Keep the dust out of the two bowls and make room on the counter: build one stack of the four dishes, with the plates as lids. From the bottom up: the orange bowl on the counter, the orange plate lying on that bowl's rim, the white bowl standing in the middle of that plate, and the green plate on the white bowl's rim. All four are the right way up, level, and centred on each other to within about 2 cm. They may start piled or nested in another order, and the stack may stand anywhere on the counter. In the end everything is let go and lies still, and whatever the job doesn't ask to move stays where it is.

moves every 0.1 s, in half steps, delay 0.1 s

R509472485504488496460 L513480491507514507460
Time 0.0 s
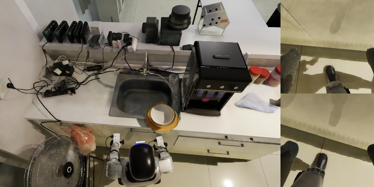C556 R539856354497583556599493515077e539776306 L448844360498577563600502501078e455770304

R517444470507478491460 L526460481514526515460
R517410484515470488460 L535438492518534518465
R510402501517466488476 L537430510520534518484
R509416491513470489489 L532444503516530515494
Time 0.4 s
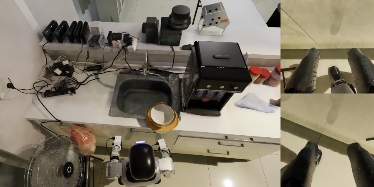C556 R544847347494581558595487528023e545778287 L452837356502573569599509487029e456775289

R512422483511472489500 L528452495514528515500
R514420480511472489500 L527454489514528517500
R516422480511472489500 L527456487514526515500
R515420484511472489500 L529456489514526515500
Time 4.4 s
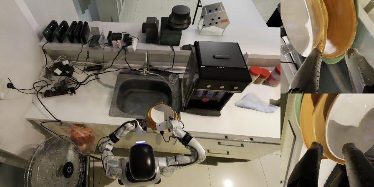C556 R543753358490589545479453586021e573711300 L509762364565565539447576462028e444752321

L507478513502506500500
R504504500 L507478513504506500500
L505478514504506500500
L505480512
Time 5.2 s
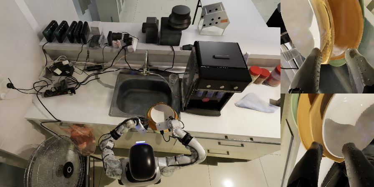C556 R543752359490588546479453586021e573712300 L511761366565567535442574467028e446748324

L499484508501496494500
L499484506502496496500
L500490504
L500494502
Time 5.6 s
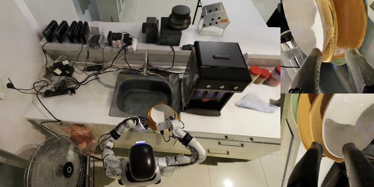C556 R544752359490588546479453586021e573712300 L511759366566566536443575466028e446748324

hold
hold
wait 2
R500518502
R502536504
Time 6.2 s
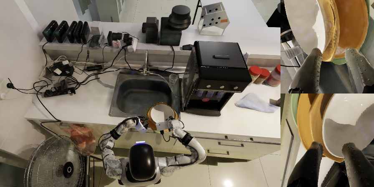C556 R544753359490588546479453586021e573712300 L511759366566566536444575466028e446748324

R501550510
R499548514
R496542517
R495524511
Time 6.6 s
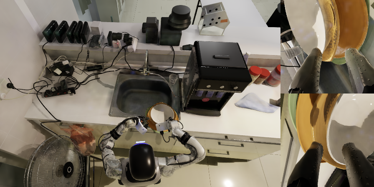C556 R544761361491588547479453585021e572712302 L511759366566566536444575466028e446748324

R497520508
R497518508
R497522508
R497518508
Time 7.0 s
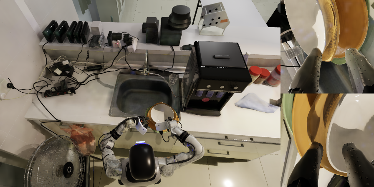C556 R544764363491588547479452585021e571711305 L511759366566566536444575466028e446748324

R498512504
R496510504e503510508
R496514504e503512508
R495508511
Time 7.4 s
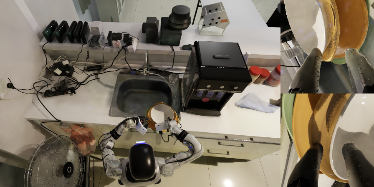C556 R543768363490589544479455587021e570712306 L511759366566566536444575466028e446748324

R495496513
R497498506
R496498502
hold
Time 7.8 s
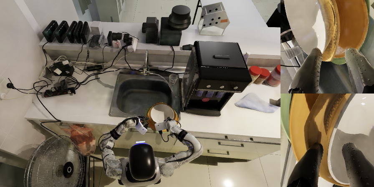C556 R543768364490588546479453586021e570712307 L511759366566566536444575466028e446748324

hold
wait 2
R498500500500500500479
R498500500500500500479
R500500500500500500493
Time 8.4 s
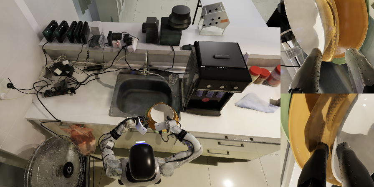C556 R543768365490588546479453586005e570712307 L511759366566566536444575466028e446748324

hold
hold
hold
R500474500
R500450500
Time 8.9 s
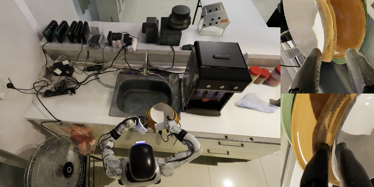C556 R543767364490589545479454586005e570712307 L511759366566566536444575466028e446748324

R502428502500500502496
R506420501
R508420501
R527432489 L506510499
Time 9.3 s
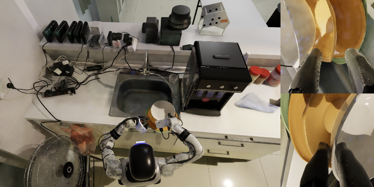C556 R543754364490589545480454586005e571712303 L511759366566566536444575466028e446748324

R548444481 L512522501
R560452474502500500496 L516528502
R554458475 L519534508
R544464478500502498496 L521534512
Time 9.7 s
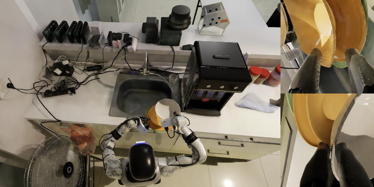C556 R552745360488588546482453586005e575714298 L514762366567565536444576467028e448749324

R536470482 L519532512
R527476485 L515526511
R515486492 L515522511
R506492497 L515518511
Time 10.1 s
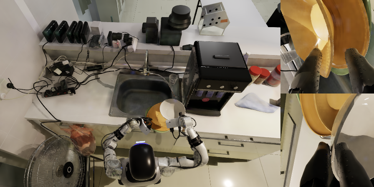C556 R557741357489588546483453587005e576717296 L517766368566566536444575466028e451750325

R502496500 L513516509
L511514507
L511514507
L513512507
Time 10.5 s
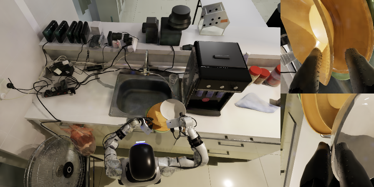C556 R557741357489588545482453587005e577717296 L519769370566566536444575465028e453750325

L513512507
L509510505
L504506504
hold
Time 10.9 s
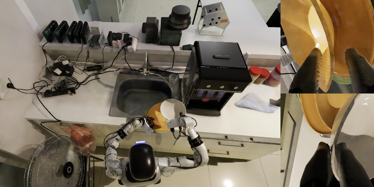C556 R557740357489588546482453586005e577717296 L520770371566566536444575465028e454750325

hold
hold
hold
hold
hold
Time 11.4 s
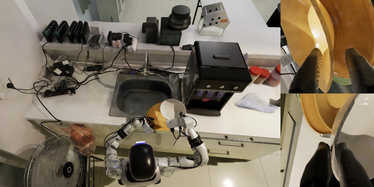C556 R557740357489588546482453586005e576717296 L520770371566566536444575466028e455750326

hold
L502502502500500500472
L504506502500500500472
L504506502500500500486
L500506500500500500494
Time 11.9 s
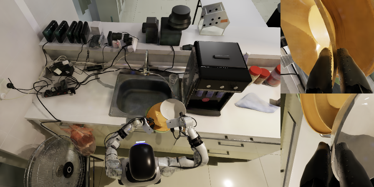C556 R557740357489588546482453586005e576717296 L521770371566565537444576466007e455750326

L498482500498500502494
L498458498498500502494
L470452499498494500494
L446452499500486496494
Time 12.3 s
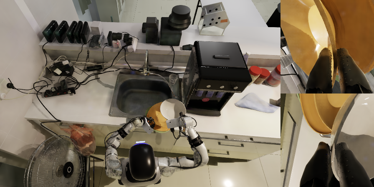C556 R557740357489588546482453586005e576717296 L520767371564568537441573466007e454749326

L438460500500484496494
L437472496499484494494
L431480497499482494494
L421486498501480494494
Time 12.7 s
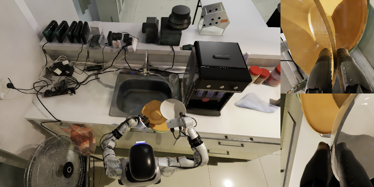C556 R557740357489588546482453586005e576717296 L508764371560568542444573460007e447749324

L421486498501480494494
L424486500502482496494
L424488500502480496494
L422490500504480496494
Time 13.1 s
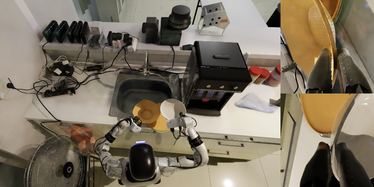C556 R557740357489588546482453586005e576717296 L494764371554568549450573453007e438751318

L419492498504480496494
L420490500504480496494
L422488500503480494494
L422490500503480494494
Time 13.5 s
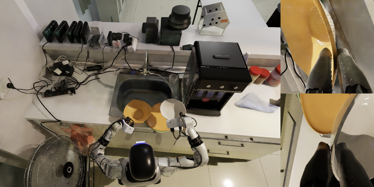C556 R557740357489588546482453586005e576717296 L477765370546569556457573446007e430751310

L420490500504480496494
L420492502504480496494
L418492502506480495494
L414494505504478496494
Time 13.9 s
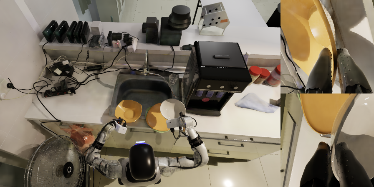C556 R557740357489588546482453586005e576717296 L464765370540569561464573442007e426750303

R483510514500494498496 L414494505504478498494
R469518527500488498496 L414494505504478498494
R457526534500484500496 L412496503504478498494
R461546530498484502496 L412496505504478496494
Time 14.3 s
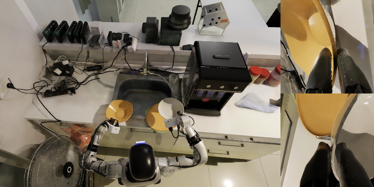C556 R554742360490588546476453585005e575715298 L449767370531569566472573437007e422748297

R465562528500486502496 L414496505506480495494
R466574525498486502496 L414498505506480497494
R475550515500492502496 L440496502504486498494
R487548507 L440496504504486498494
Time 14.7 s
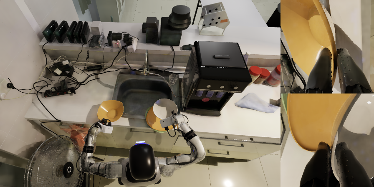C556 R548752365487589544468454583005e573713302 L435768370524568569480573435007e421747294

R496550502 L436498504504486498494
R500560498 L430502503504484500494
R500542500 L444498502504486500494
R502534502 L456502500504490500494
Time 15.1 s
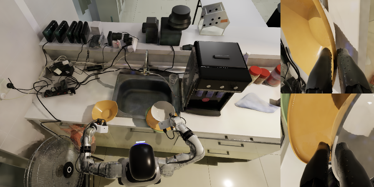C556 R546761365485589544468454583005e572713304 L426770371520568571485573434007e420746293

R502528502 L462504500502492502494
R502528500 L464506500502492502494
R502522500 L470504501502494502494
R502516498 L478500502504494502494
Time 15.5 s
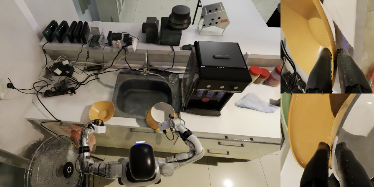C556 R546766366485588544468453582005e572714305 L421772371517568571488573433007e420746293

R502512498 L486502501
R502514498 L492504501
R502516500 L492508499
R502516500 L492512499
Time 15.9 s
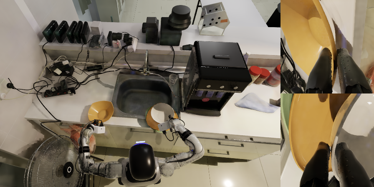C556 R546769366485588544468453582005e572714305 L420774372516567573488575434007e420746293

R502510500 L492510497
R504506500 L491508495
R504504498e506510497 L491506495
R504502498 L491506495
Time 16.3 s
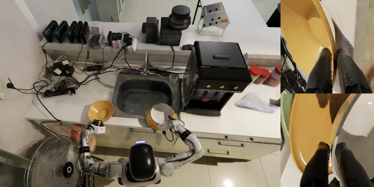C556 R546770366485588544467453582005e572714306 L420774372515566574488575435007e421747293

R500496502 L491506493
R500494502 L493504495
L495504494
L495502494
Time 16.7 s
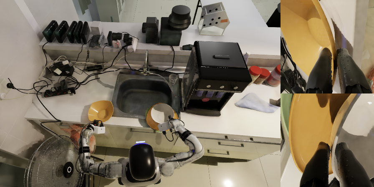C556 R546770366485588544468453582005e572715306 L420774372516566574488575436007e421747293

L496502496
L498502498
hold
hold
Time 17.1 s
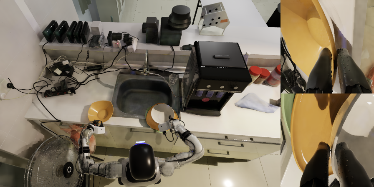C556 R547770366485588544468453583005e572715305 L420775372515566574488575435007e420747293

hold
hold
R500500500500498500525 L498500498500500498522
R500500500500498500525 L498500498500500500522
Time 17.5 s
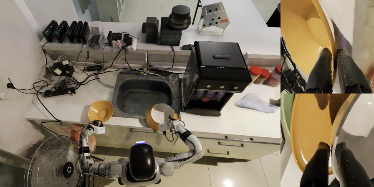C556 R547770366485588545468453582008e572715305 L419775371515567573488575434009e420747293

R500502498498500500517 L502496502502502500516
L507490505
L507490505
L505492506
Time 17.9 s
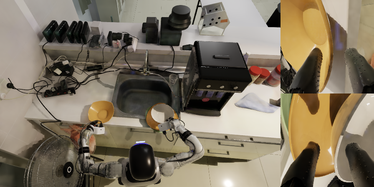C556 R547770366485588545468453582028e572715305 L418776371514568572489574433028e420747292

L502494504
R507474485 L496476478
R511446471 L491458453
R517448468510494503500 L487452435506500499500
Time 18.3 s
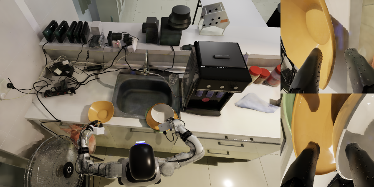C556 R548765364484588545470453583028e574716302 L417773367514568572488573433028e420745288

R521466474518490502500 L487456435512500497500
R524482480520490502500 L484460443516502496500
R523498490528486501500 L481464448520502496500
R528516497536484502500 L475472446520502496500
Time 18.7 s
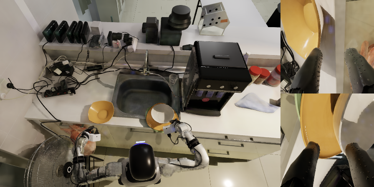C556 R553761360480582553470443577028e578722293 L414769356515565575489576436028e418742277

R532526501541482504500 L482480466514500497500
R532532499539480506500 L491484487510500497500
R534530499539480506500 L496494498
R534532497537480506500 L496502496
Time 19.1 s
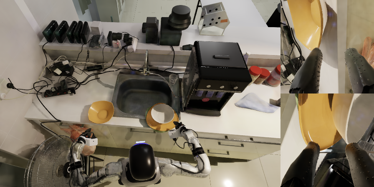C556 R560764361473565571467425557028e580729284 L412765351516558580489581443028e419741272

R529532493533480505500 L496506496
R525530493529482505500 L496506496
R520526494525486506500 L496504496
R509522493511492505500 L498502496
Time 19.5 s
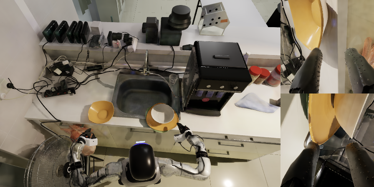C556 R566768361462546581465412533028e580733281 L412765351516558580490581443028e419741271

R507520491508494503500
R506514495508494503500e500516502
R508514497510494503500
R508518495510494503500
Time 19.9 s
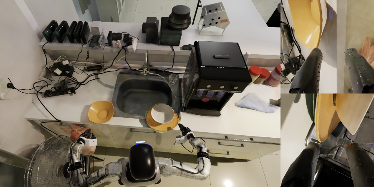C556 R568770362460539583466410526028e580735282 L412765350516558580491582443028e419741271

R507520493508494503500
R507518493508494503500
R503514494504494502500
R499512494
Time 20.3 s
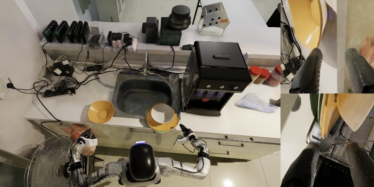C556 R571772361457533584466408519028e580738283 L412765350516558580491582443028e419741271

R495506494
R494502497
R494500497
R494500499
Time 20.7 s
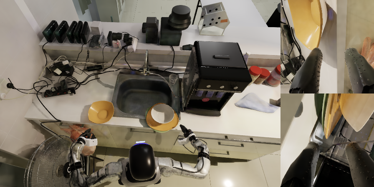C556 R571773361457534584466408520028e580738283 L412765350516558580491581443028e419741271

R494500499
R494500499
R496500500
hold
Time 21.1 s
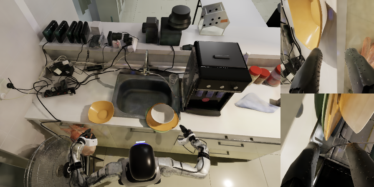C556 R570773361456534583466408520028e580738283 L412765350516558580491581443028e419741271

hold
hold
hold
R485506512494500503500
R474512521488500505500
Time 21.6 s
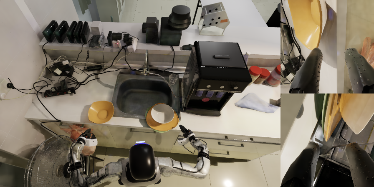C556 R569773361456534583466408520028e580738284 L412765350516558580491581443028e419741271

R474514519488500505500
R480520516490502503500
R486518518
R486516520
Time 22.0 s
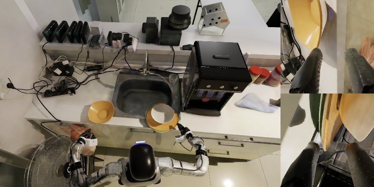C556 R565774366455537582468408524028e580739287 L412765350516558580491581443028e419741271

R489516513
R495514509
R495512509
R495512509
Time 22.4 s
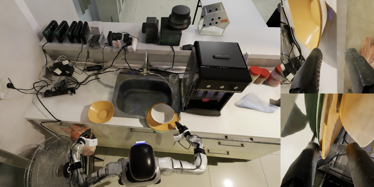C556 R563776368455537582469408525028e579742289 L412765350516558580491581443028e419741271

R493512511
R493512511
R497510506
R498508500
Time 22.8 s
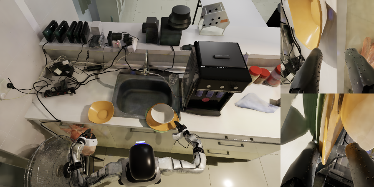C556 R562777370455537582469408525028e579743291 L412765350516558580491581443028e419741271

R498506498
R498504498
hold
hold
hold
